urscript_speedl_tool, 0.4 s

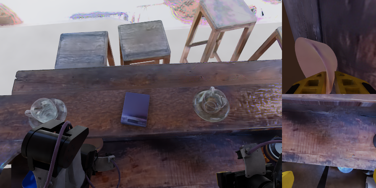R 286 695 125, -10 86 51, 98 1 18, 93. L -196 905 235, -3 77 64, 1 64 -77, 10. Camera 956, 0 87 49, 100 0 0

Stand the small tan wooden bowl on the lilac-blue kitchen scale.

speedl(in_tool([0.000, 0.000, 0.000, 0.00, 0.00, 0.00]), a=5) # right
rq_move(0) # right
speedl(in_tool([-0.001, 0.044, -0.060, -0.21, -0.01, 0.00]), a=5) # left
rq_move(255) # left
